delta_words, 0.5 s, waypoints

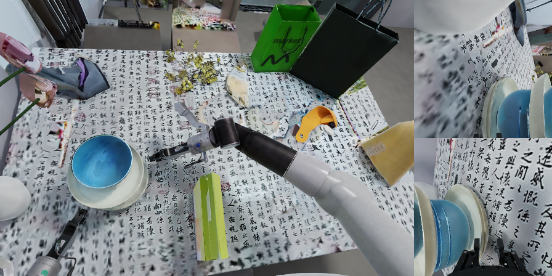R -40 739 280, -78 61 -11, 55 77 32, 26. L -229 735 87, 16 57 81, 30 -81 51, 27. Camera 794, 15 88 44, 99 -17 0

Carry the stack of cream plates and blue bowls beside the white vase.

done
